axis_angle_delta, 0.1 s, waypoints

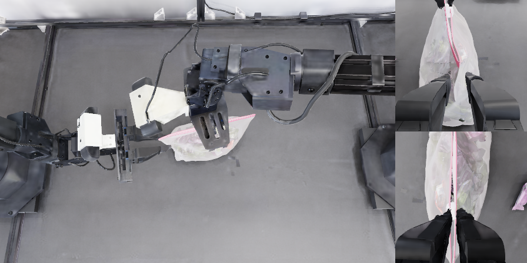R 70 -5 147, 1 4 -100, 97 24 2, 2. L 44 82 103, 14 -97 -20, -99 -14 -1, 11. Camera -117 5 680, 30 1 -95, -1 -100 -2

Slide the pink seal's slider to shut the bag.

right position: -1.7 5.4 -0.6; rotation: 0.87 0.49 0.09 3.3; gripper: 0.2
left position: 0.0 0.0 0.0; rotation: -0.77 -0.33 -0.54 0.5; gripper: 0.0
